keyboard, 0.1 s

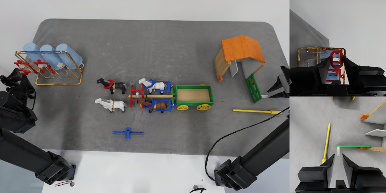R 528 637 311, -37 93 3, -6 -5 100, 23. L -541 581 390, -28 4 96, -4 -100 3, 38. Camera 717, -2 90 43, 100 2 0

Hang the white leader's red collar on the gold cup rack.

L> r1 x12
